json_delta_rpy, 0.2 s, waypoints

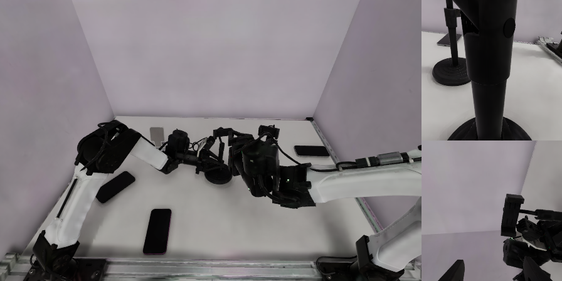R 274 -55 267, 95 27 -14, -13 -7 -99, 57. L 359 -29 81, -8 -98 -16, -99 6 12, 17. Camera -175 8 661, 75 0 -66, 1 -100 1

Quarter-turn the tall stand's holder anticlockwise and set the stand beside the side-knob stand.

{"right": {"position": {"x": 0.1, "y": -0.2, "z": 0.0}, "grip": 0.59}, "left": {"position": {"x": 4.0, "y": -4.9, "z": 25.5}, "rotation": {"roll": -3.3, "pitch": -5.2, "yaw": 0.1}, "grip": 0.04}}
